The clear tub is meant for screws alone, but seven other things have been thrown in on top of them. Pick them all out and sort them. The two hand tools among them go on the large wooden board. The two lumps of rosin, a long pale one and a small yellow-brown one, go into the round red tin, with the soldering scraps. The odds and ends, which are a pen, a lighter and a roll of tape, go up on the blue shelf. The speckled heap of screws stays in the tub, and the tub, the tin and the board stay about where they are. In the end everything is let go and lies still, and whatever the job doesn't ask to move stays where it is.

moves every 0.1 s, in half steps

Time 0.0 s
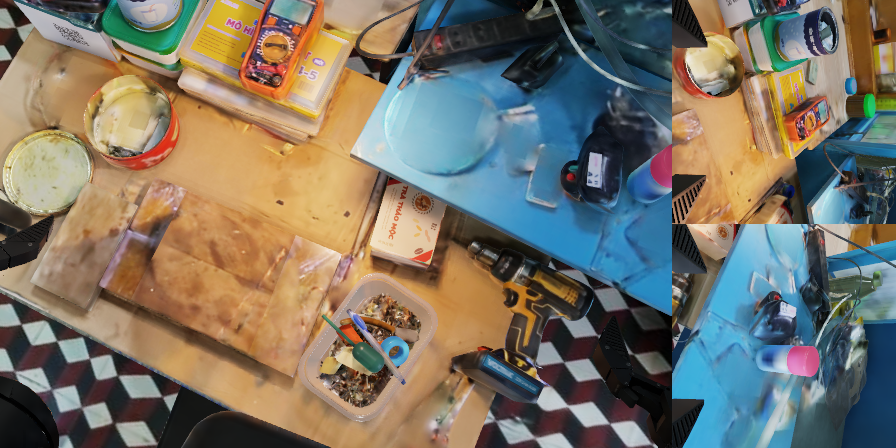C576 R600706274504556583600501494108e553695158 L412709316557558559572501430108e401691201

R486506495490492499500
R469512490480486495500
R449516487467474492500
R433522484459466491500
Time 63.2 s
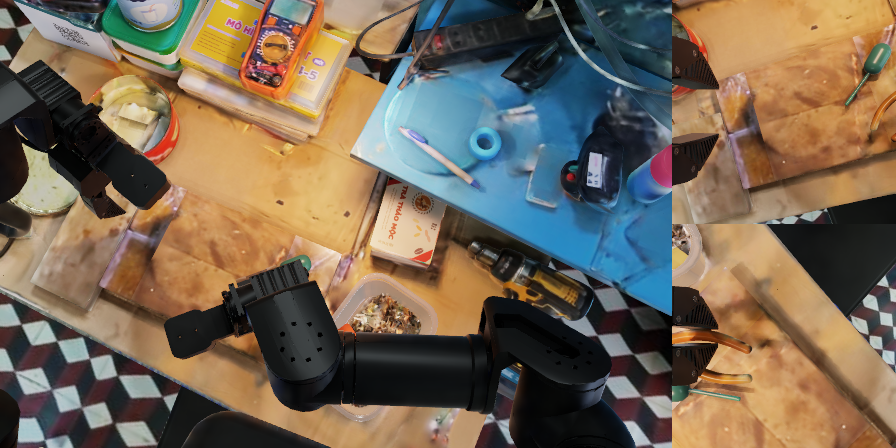C576 R480757277493600499464499593014e559678246 L433731318501600500435501424043e370640270

R484576495
R494560496
R498546494
R498522494
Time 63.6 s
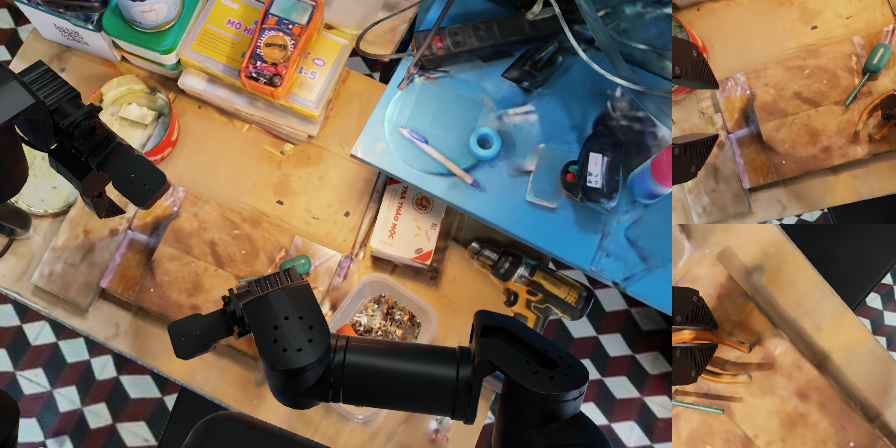C576 R479767277494600498464499593014e556682243 L433731318501600500435501424043e370640270

R498508494e495510490
R496502496500498500514e497508492
R498502496498500500510
R500500498498500500508
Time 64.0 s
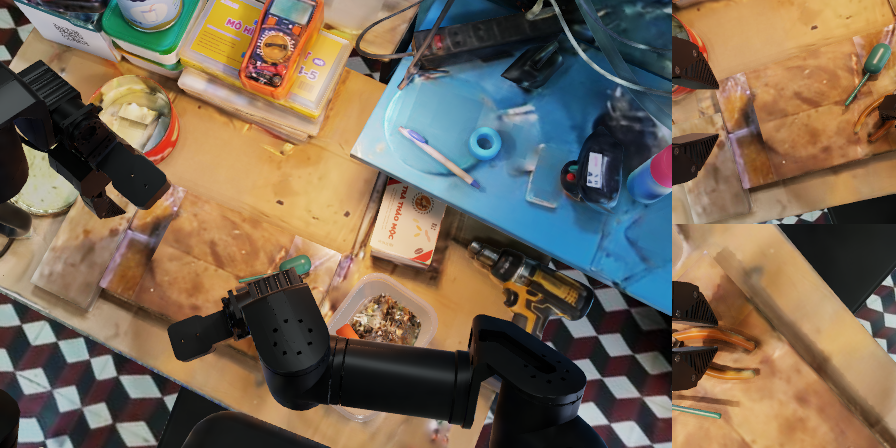C576 R479768277494600498463500593021e556683242 L433731318501600500435501424043e370640270

hold
hold
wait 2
R500474500
R500446500
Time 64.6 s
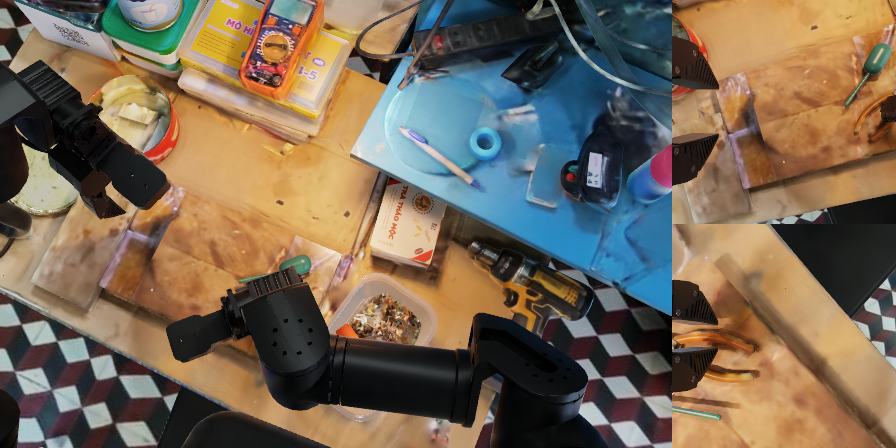C576 R479765276494600496463501593022e557682243 L433731318501600500435501424043e370640270

R506412502502500504500
R516392499501500508500
R538386498499500510500 L521504491500502500500
R556390496499502510500 L543506483500504500500
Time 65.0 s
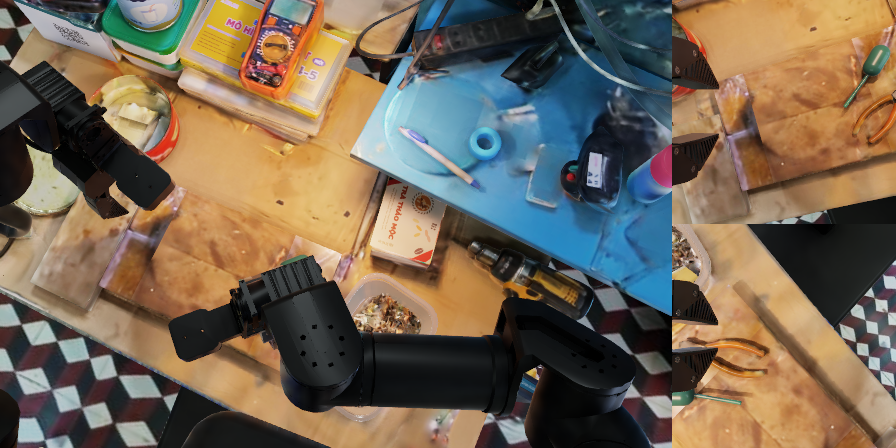C576 R484745274489599495463501593022e567676245 L436732318501600501435501424043e371642271

R592420492500504506500 L580510467500508500500
R615446487502504504500 L601514457500510500500
R635468481500506502500 L617516448498512498500
R637474481500506502500 L617516448498510498500
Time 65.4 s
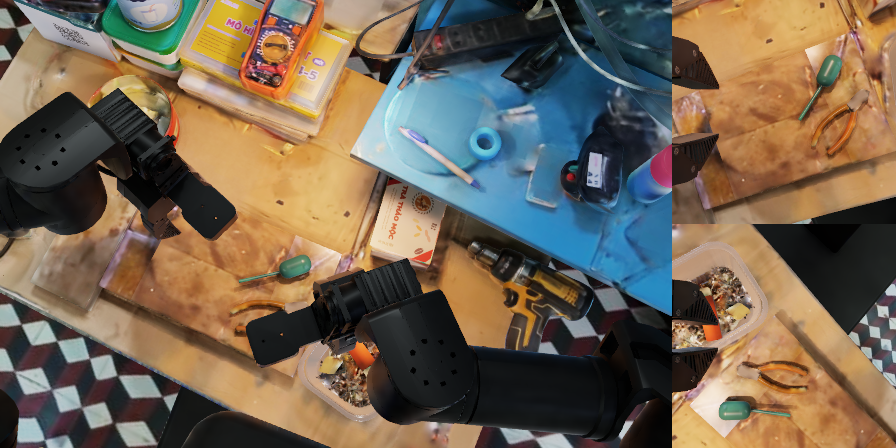C576 R507734271486599495466500594022e589669236 L456734310501600501430501428043e380654278

R637478481500508500500e616452408 L617516450500510498500
R637480479500508500500e606446399 L617518448500510498500e586586531
R639476483502506500500 L617518448498512500500e596578530
R641478483500506502500 L615520445496510500500
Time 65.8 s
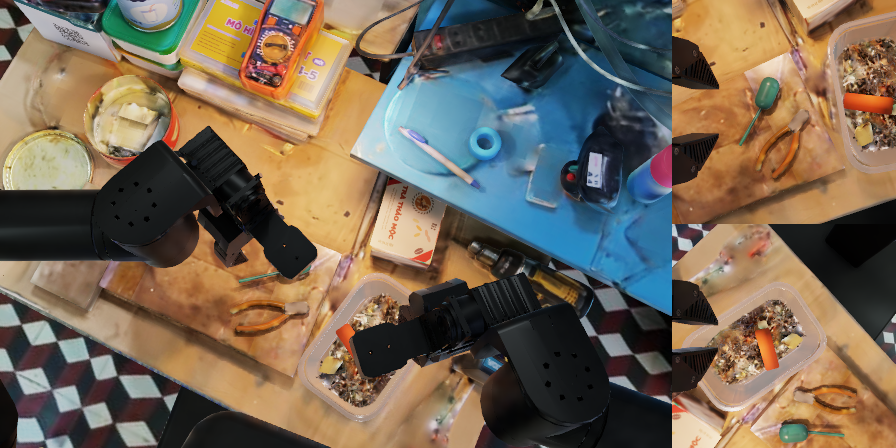C576 R534730267485599495469500595022e609658216 L480737301501600501425502433043e398670285

R641480479500508502500 L613518451498510500500
R643478483500510500500 L613518453500510500500
R639480481500508498500 L605518457500510502500
R635482485500508498500 L596516460498508502500e602504528
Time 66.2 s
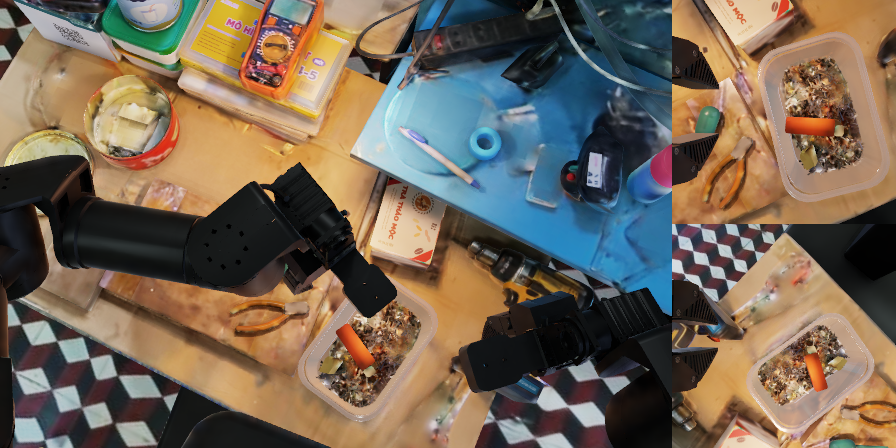C576 R560726263483598495472500596022e618645195 L502740291502600500421501439043e419678289

R599488488500506500500 L566512474e572488525
R570490494 L541506489502504502500
R532494496 L516506495
R514498501 L504504498
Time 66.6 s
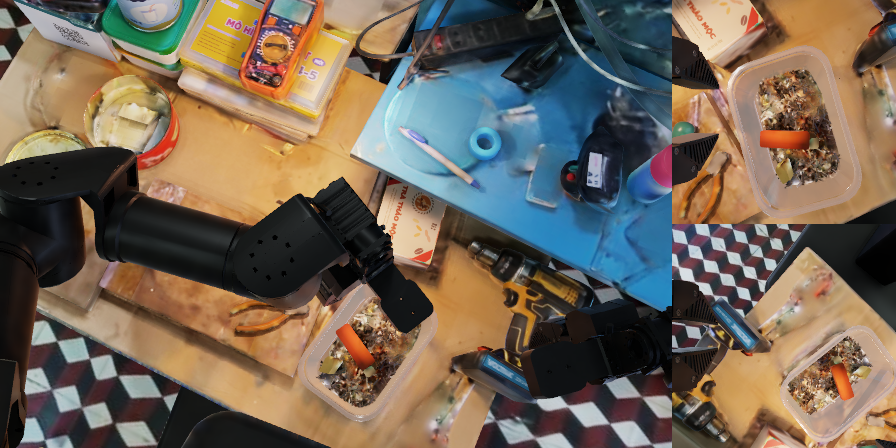C576 R572724261483598495474500597022e619638186 L510741289501600500420501440043e428677292

hold
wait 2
L504508474
L511514449
L517522419498504500500
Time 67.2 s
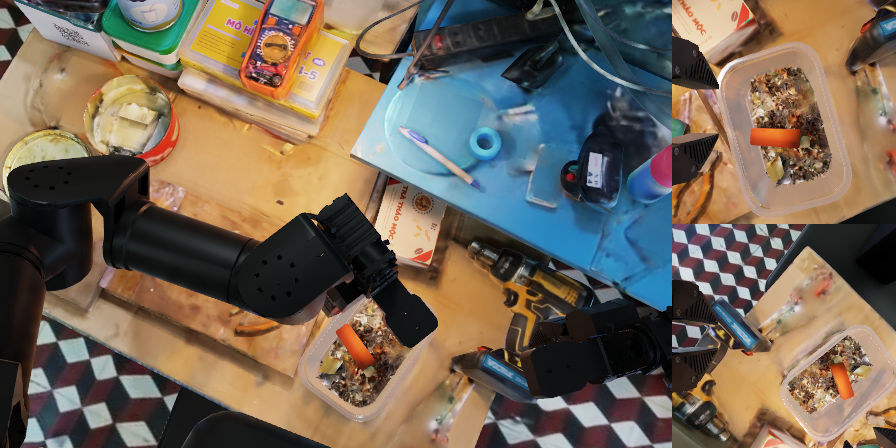C576 R572724261483598496474500597022e619638186 L512743284501600501420502440043e431678291

L518526411e544502499
L518528405e554498501
L517524417502504502500
L510544443
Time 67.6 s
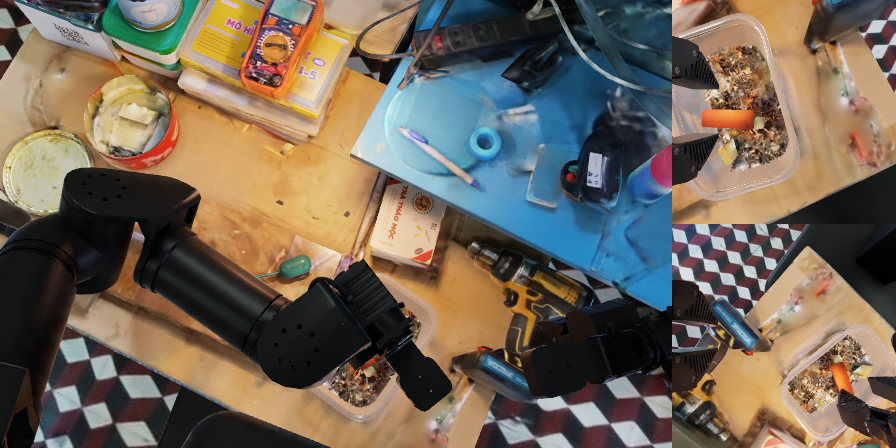C576 R572724262483598496474500597022e619638186 L516748267501600501419502441043e440680289

L502562468
L495574488
L495572490
L496562494
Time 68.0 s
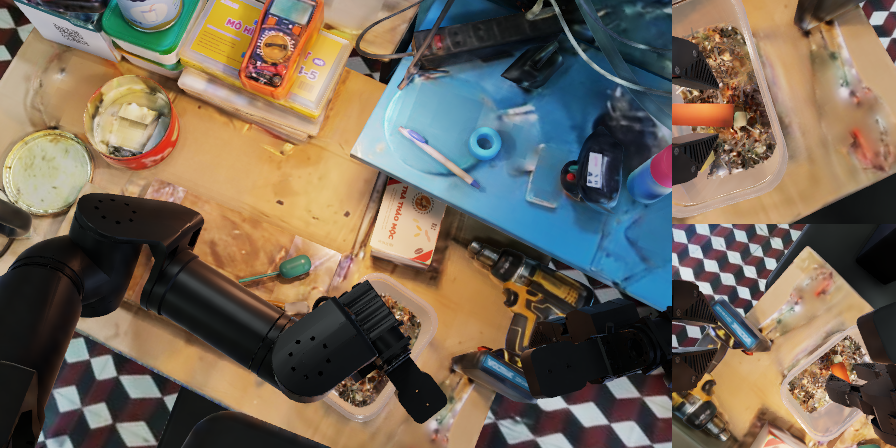C576 R572724262483598496474500597022e619638186 L516762265501600501419502442043e440686284

L498550494
L498540496e499510488
L498534496
L498520498
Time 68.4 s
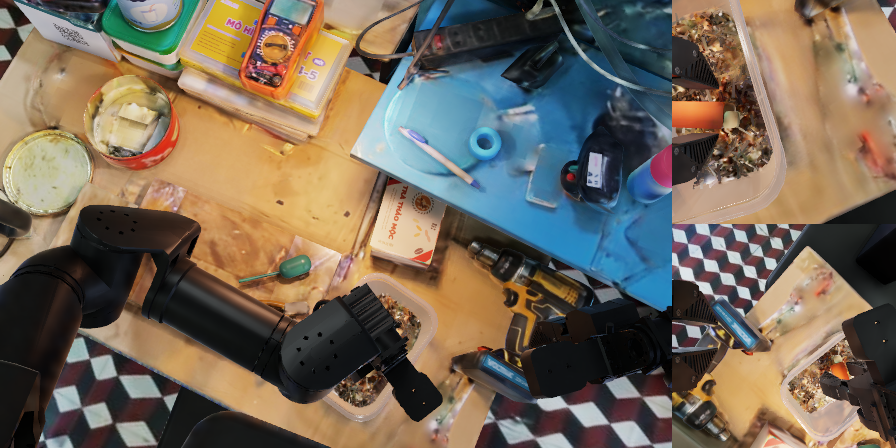C576 R572724262483598496474500597022e619638186 L516769265501600501419501441043e440688282

L498508494
L500500496
L500500496
L500500496
L500500496
L500500496
L500500496
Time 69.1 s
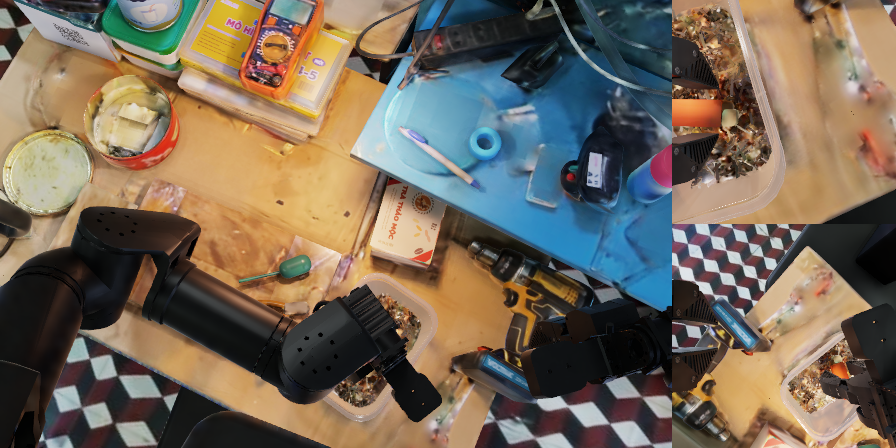C576 R572724262483598496474500597022e619638186 L516770265501600501419501441043e440688282

hold
hold
L502500498500500500460
L502500498500500500460
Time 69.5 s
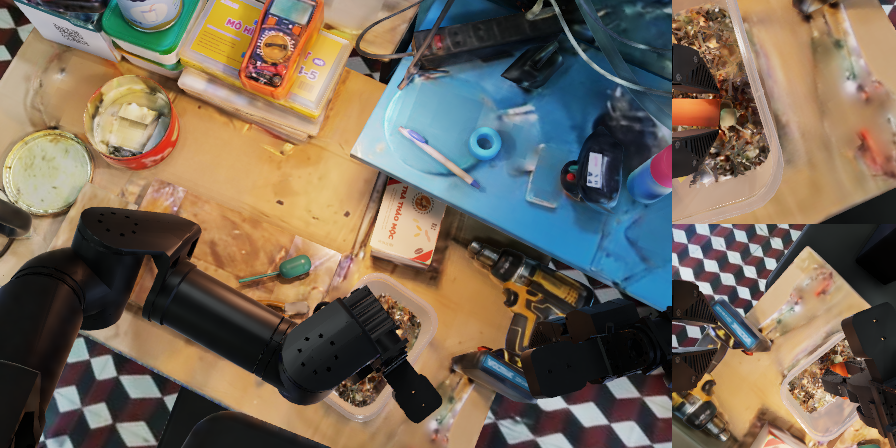C576 R572724262483598496474500597022e619638186 L516770264501600501419501441031e440688282

L500500500500500500466
L498502502500500500475
L498502502500500500474
L498502502500500500474
L498484502
L498466502
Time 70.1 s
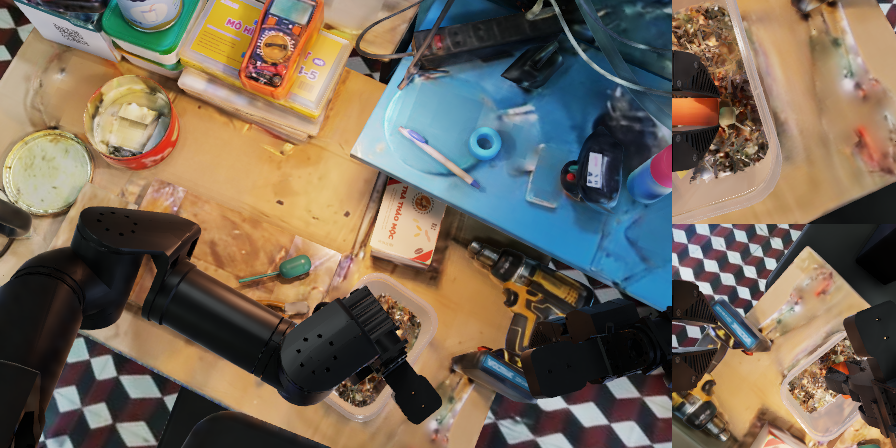C576 R572724262483598496474500597022e619638186 L516768264500600500419500441027e440687282

L502434504
L502416506
L505404508
L505402510
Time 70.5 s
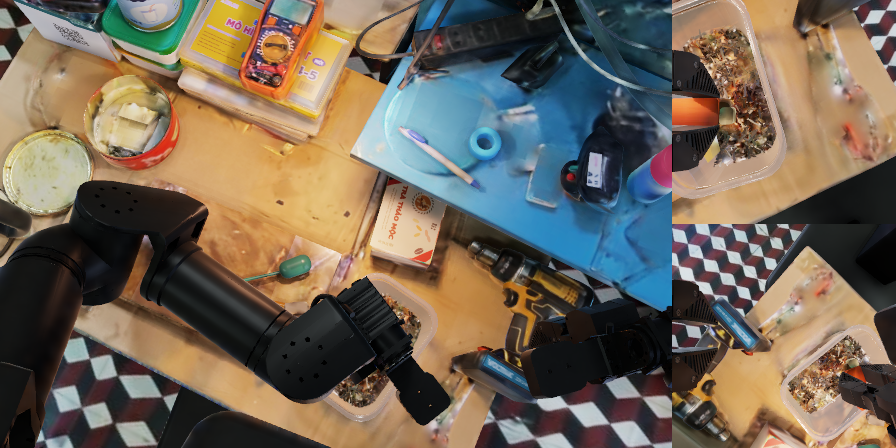C576 R572724262483598496474500597022e619638186 L515752264500600499419500441027e442681288

L512406533
L520410557502500498490
L527418584502496498490e509428548
L532426596502494498490e507426546
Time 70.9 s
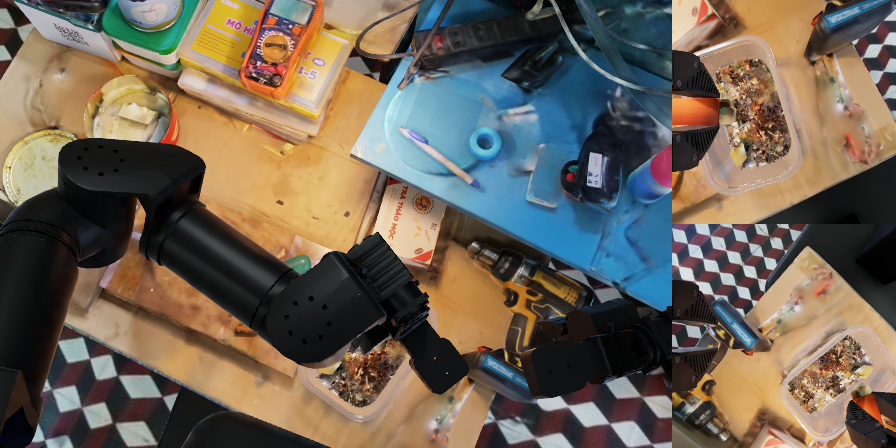C576 R572724262483598496474500597022e619638186 L518735274500600498419499441027e443670296

L535426610506494498490
L533428606504492498490
L528430600502492498490
L528432598502494498490e510432525
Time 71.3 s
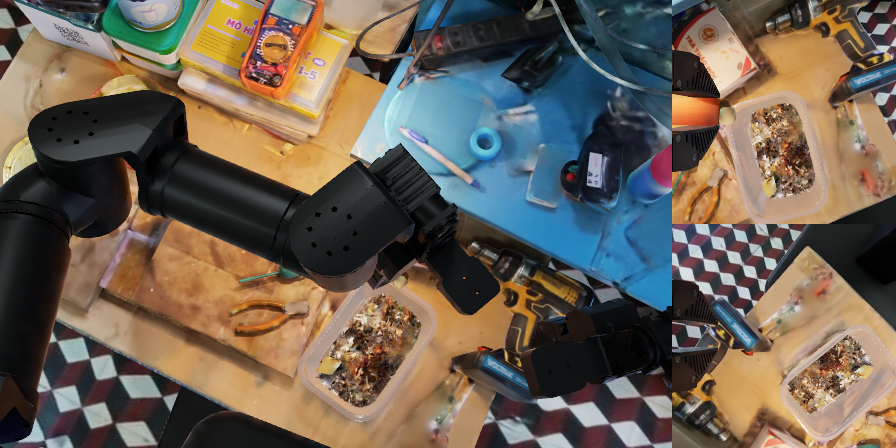C576 R572724262483598496474500597022e619638186 L524722292500600498422499438027e444660301

L523448577e512434523
L518458563506496500490
L508482528
L503492510
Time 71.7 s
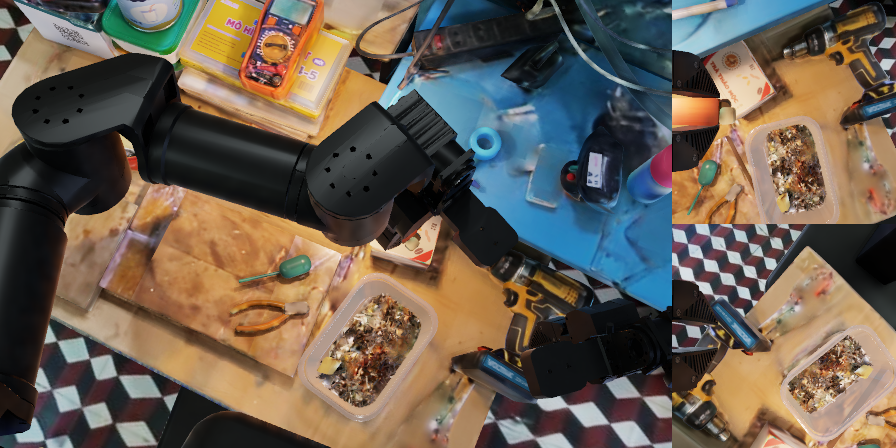C576 R572724262483598496474500597022e619638186 L527716302501600500423501436027e446652304

hold
hold
hold
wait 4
L510500523502498498490
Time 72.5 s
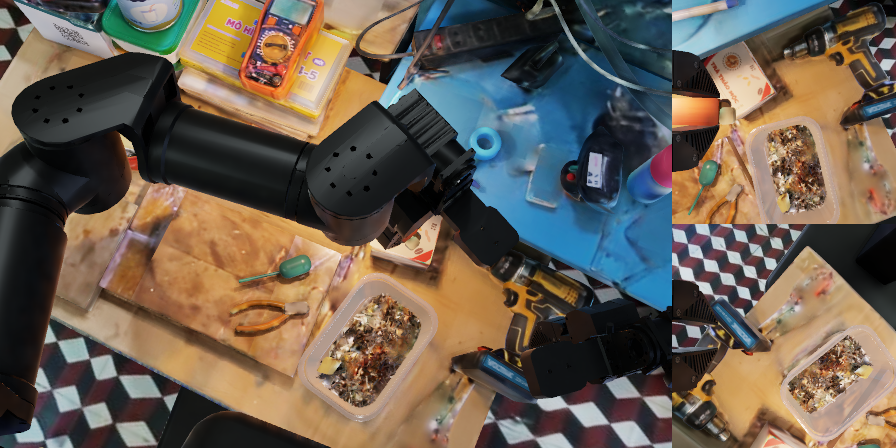C576 R572724262483598496474500597022e619638186 L527716303501600500423501436027e446651304

L519500545502496498490
L531498580504492496490
L543498601506492494490e526476500
L546498617507490492490e536474500
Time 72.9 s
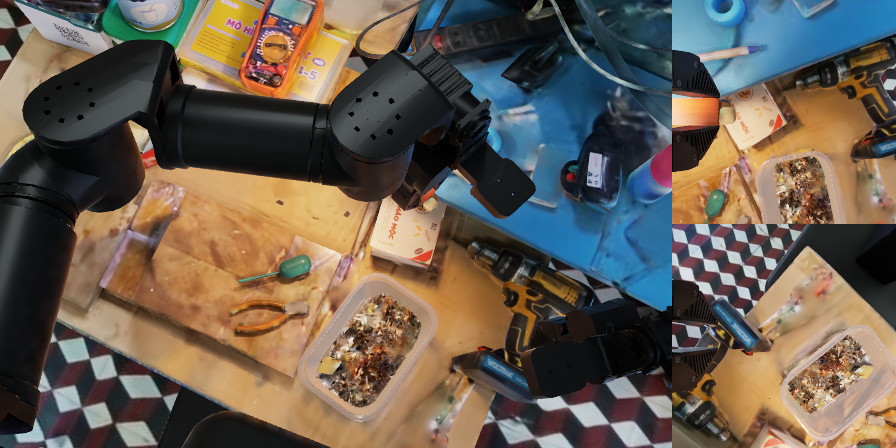C576 R572724262483598496474500597022e619638186 L535716318504600503425505434027e451649304

L544496623510488493490
L542502618508488493490
L543504613506490494490
L525528575504492496490
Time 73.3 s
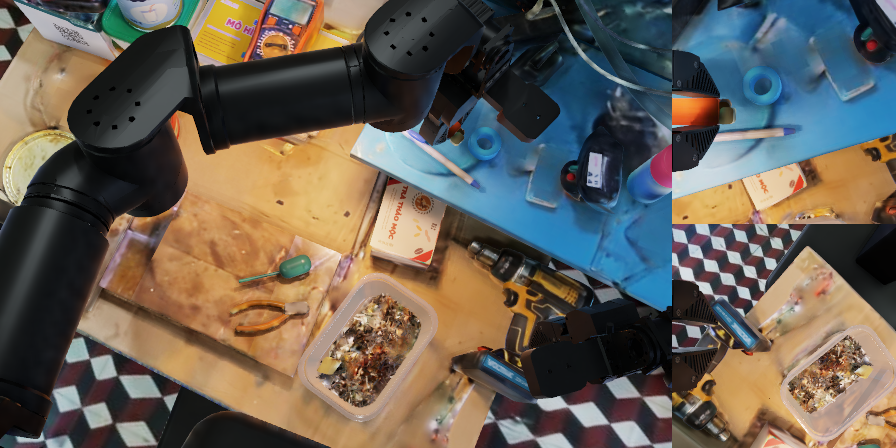C576 R572724262483598496474500597022e619638186 L543717340509599508430512430027e461647301

L508548538502494498490
L499554508
L498544500
L498524500
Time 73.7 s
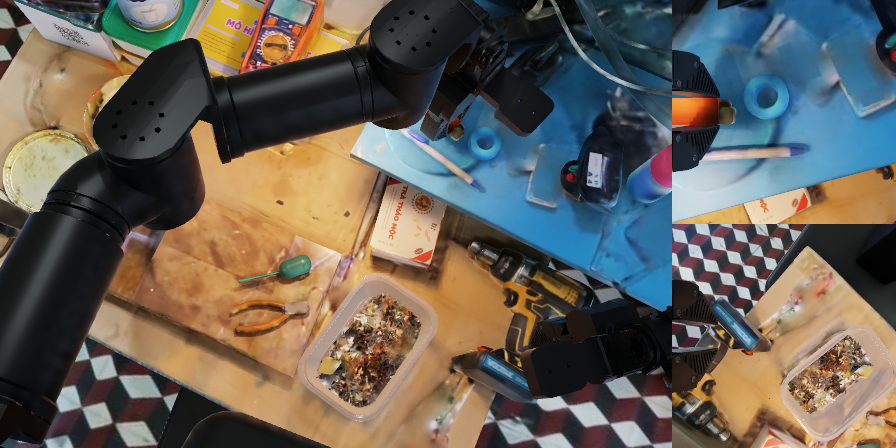C576 R572724262483598496474500597022e619638186 L544724343509599509431513429027e464650299

L498512500
L498506500500500500514
L498504500500500500512
L498504500500500500510
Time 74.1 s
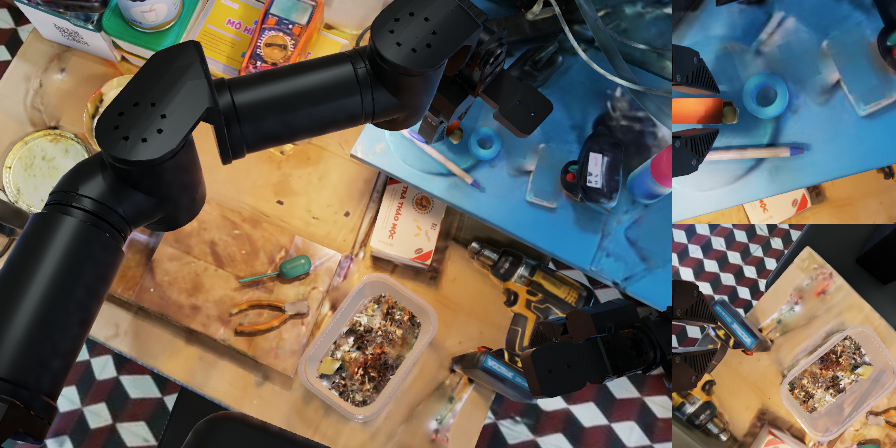C576 R572724262483598496474500597022e619638186 L544725343509599509431513429034e465650299

L498504500
L498504500
hold
hold
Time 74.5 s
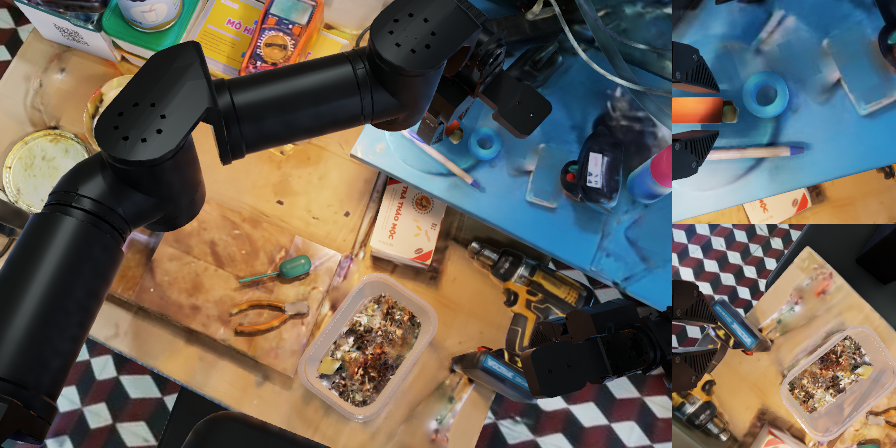C576 R572724262483598496474500597022e619638186 L544725342509599509431513429037e464650299

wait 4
L500470500
L500440500
L476440463498496500500
L447462421492494501500
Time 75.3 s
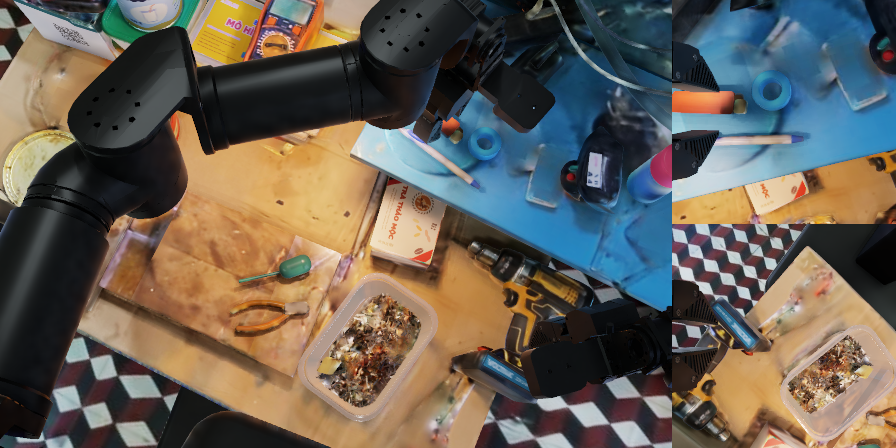C576 R572724262483598496474500597022e619638186 L540717338508599507433511426037e458648302

L429494390488496501500
L426512380488494501500
L424520377488494501500
L424522377488494501500
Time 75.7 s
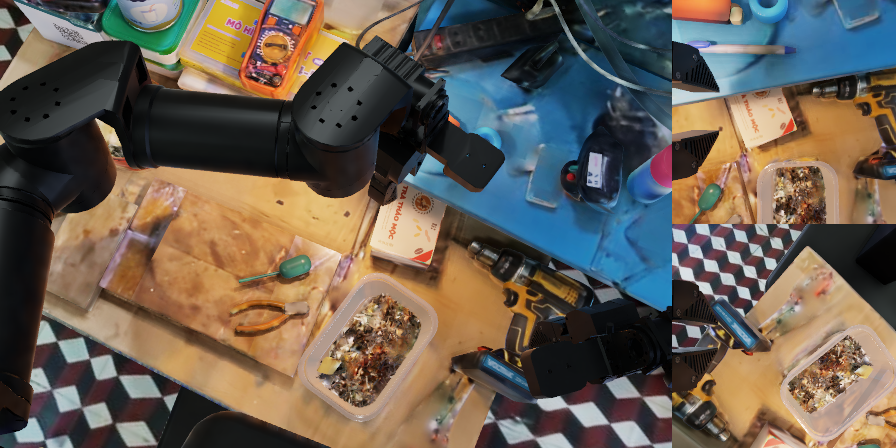C576 R572724262483598496474500597022e619638186 L524719316507600500438505421037e440653304

L424534379488494501500
L424544381490494499500
L425560387492496497500
L427568390494496496500
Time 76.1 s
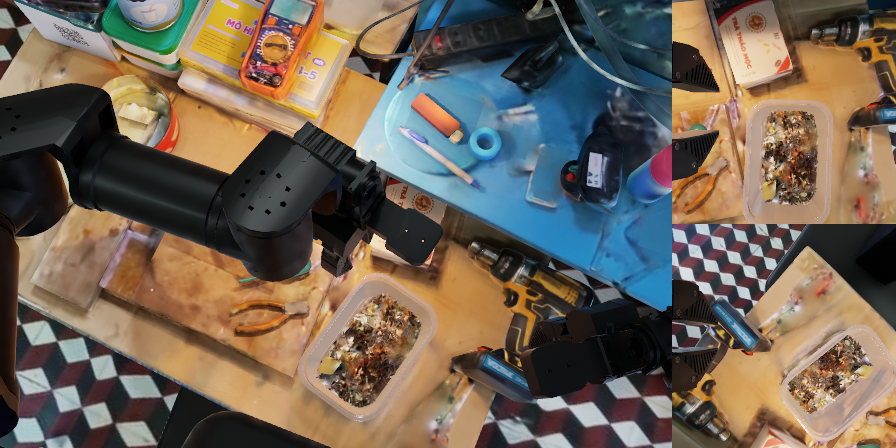C576 R572724262483598496474500597022e619638186 L509728295510599496443502418037e426662300

L429572392494494498506
L433570394494494496506
L449554417494496498506
L462540438494498500500
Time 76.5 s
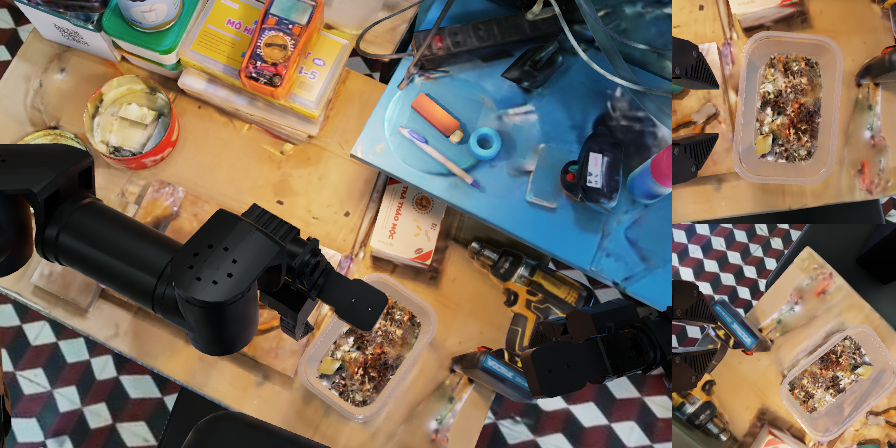C576 R572724262483598496474500597022e619638186 L498740278512599493446501416043e416672293

L484518473e483524479
L491508487e491514487
L500502494
hold
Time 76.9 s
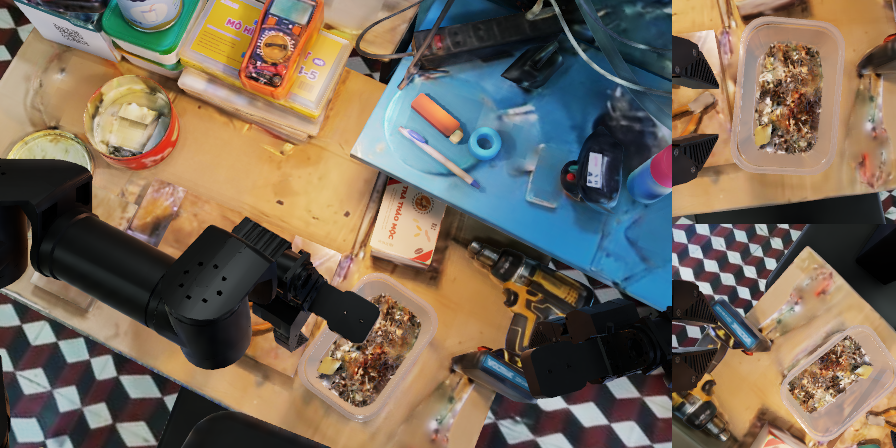C576 R572724262483598496474500597022e619638186 L496742275512599493447500415044e416675291

hold
L517510487493498508500
L532520472485498517500
L546528463483498523500
L548534461482496525500
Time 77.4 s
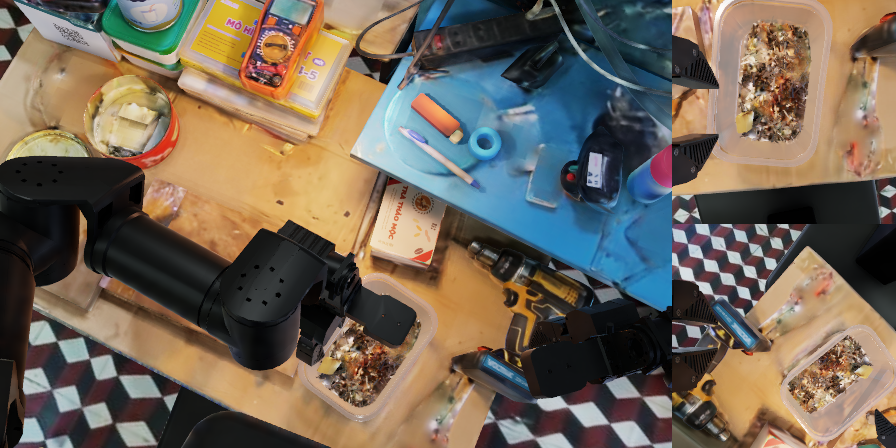C576 R572724262483598496474500597022e619638186 L503746269500598482449484416044e428677292

L532548468487496519500
L513562477493498510500
L497568478496500506500
L495566480
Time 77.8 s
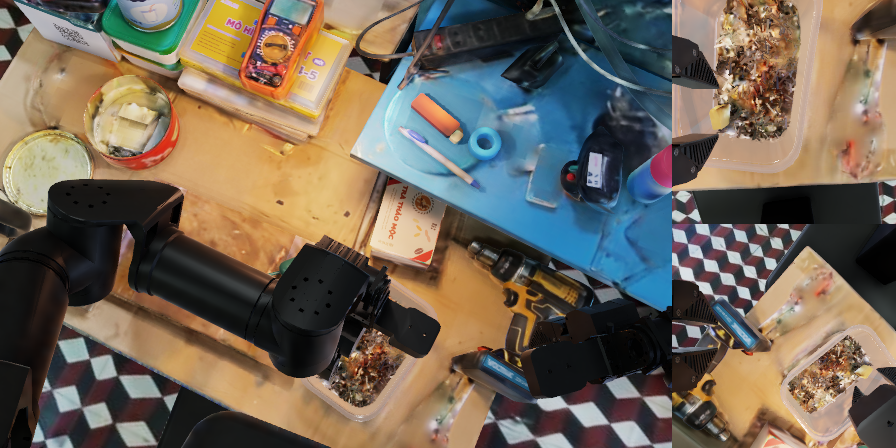C576 R572724262483598496474500597022e619638186 L506758264493597478451477416044e436683287

L495548486
L495532490
L500520494
L500520494e493520478
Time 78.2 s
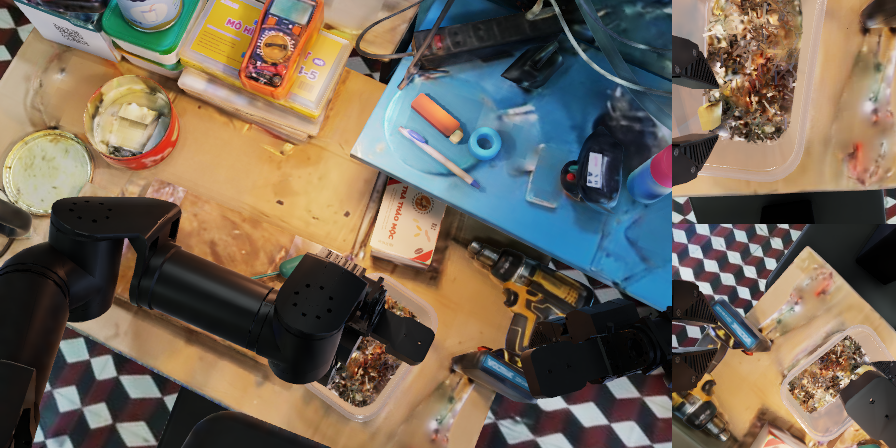C576 R572724262483598496474500597022e619638186 L505764263493597477451477416044e436686284

L502520494e492520476
L497522488
L500518494
L500518496
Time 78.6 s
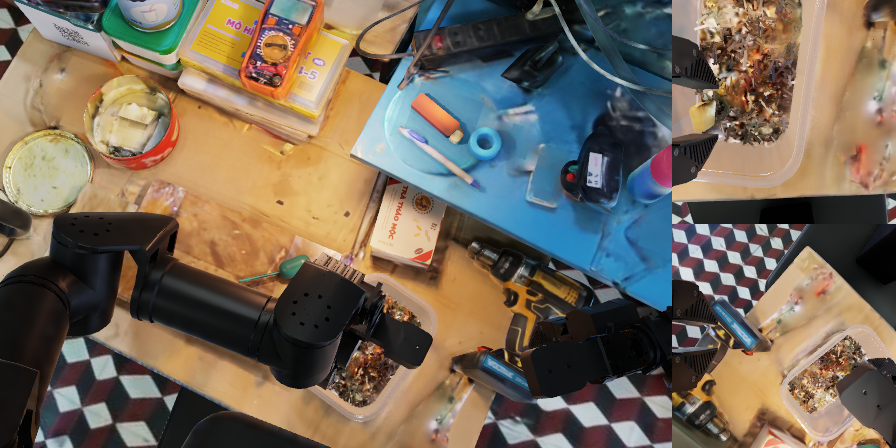C576 R572724262483598496474500597022e619638186 L505768262493597478451477416044e435690280

L500512496
L500504498
hold
hold
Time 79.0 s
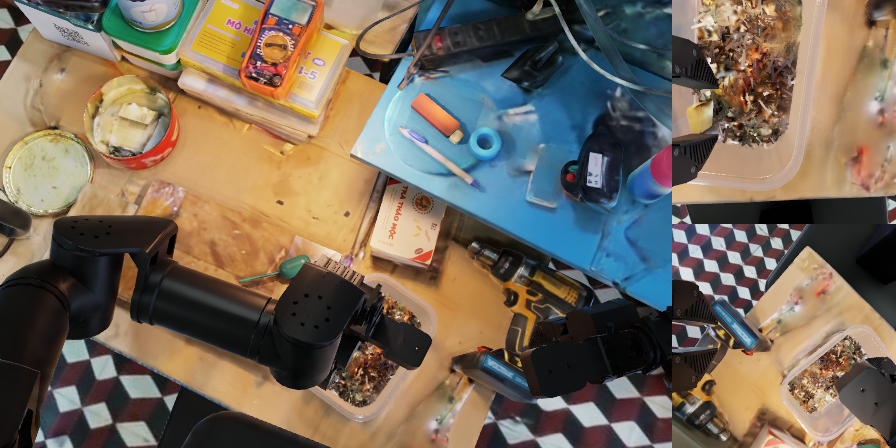C576 R572724262483598496474500597022e619638186 L505769261493597478451477416044e435690280

L500500498500500500460
L500500498500500500460
L502502504502500498465
L502502504502500498469
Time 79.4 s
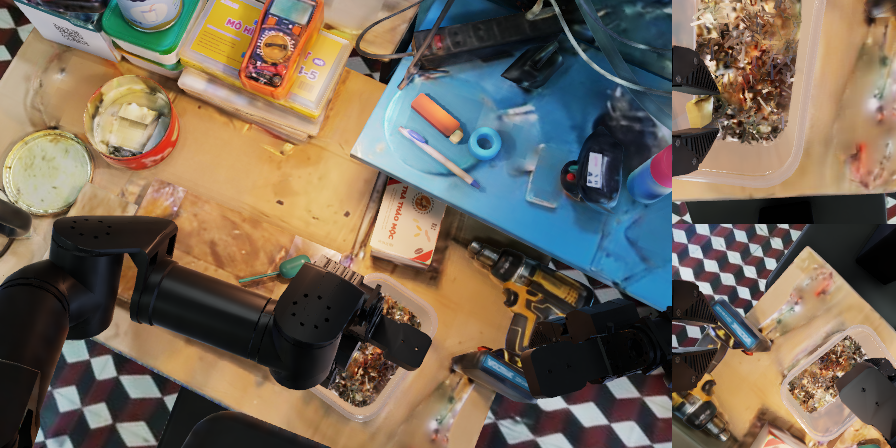C576 R572724262483598496474500597022e619638186 L504769261493597477451476416032e434690279

L502502504502500500469
L502502504502500500469
hold
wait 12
L502490506
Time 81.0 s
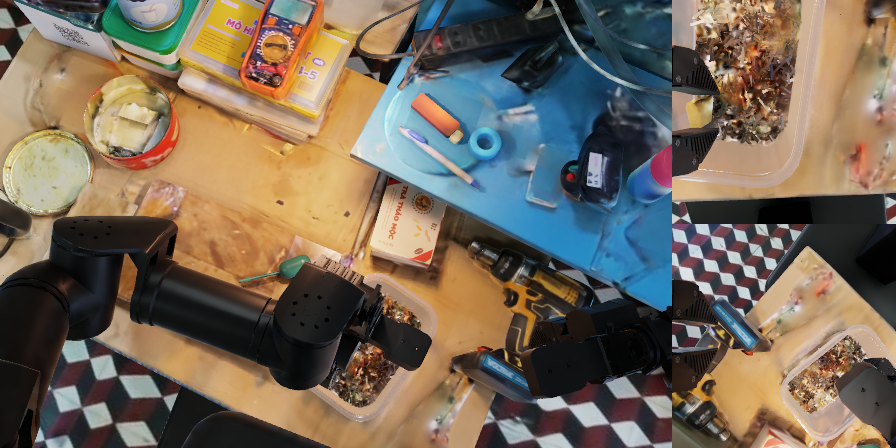C576 R572724262483598496474500597022e619638186 L505769261493597477451477416032e435690280

L503478508
L505454512
L505438516
L507428522
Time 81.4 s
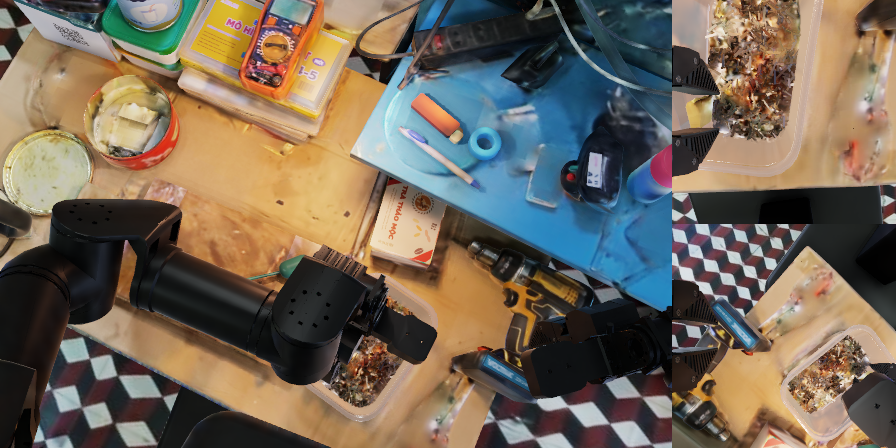C576 R572724262483598496474500597022e619638186 L505759263493597477452477416032e435686284

L505428522
L498428534504500496490
L491428547505500492490
L474442570509496485490
